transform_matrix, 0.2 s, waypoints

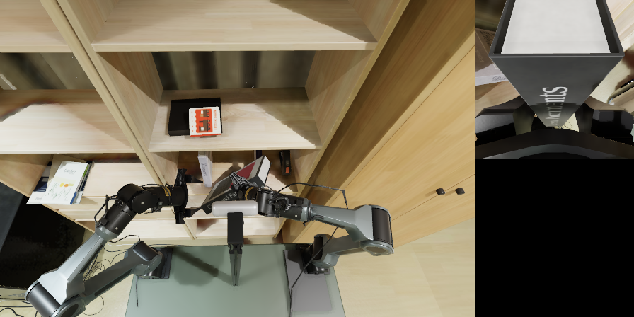R 186 -23 220, 55 28 -79, -55 -60 -59, 42. L 159 116 244, 36 -57 -73, -89 3 -46, 77. Camera -155 0 917, 56 -2 -83, -3 -100 1
right matrix: 0.634 -0.548 0.546 0.186 -0.754 -0.595 0.278 -0.023 0.173 -0.588 -0.790 0.220; gripper: 0.042
left matrix: -0.289 -0.886 0.364 0.159 -0.819 0.032 -0.573 0.116 0.496 -0.463 -0.735 0.244; gripper: 0.077

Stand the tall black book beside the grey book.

right matrix: 0.559 -0.694 0.453 0.167 -0.824 -0.400 0.402 -0.004 -0.098 -0.598 -0.795 0.217; gripper: 0.028
left matrix: -0.289 -0.885 0.364 0.159 -0.820 0.033 -0.571 0.117 0.494 -0.464 -0.735 0.244
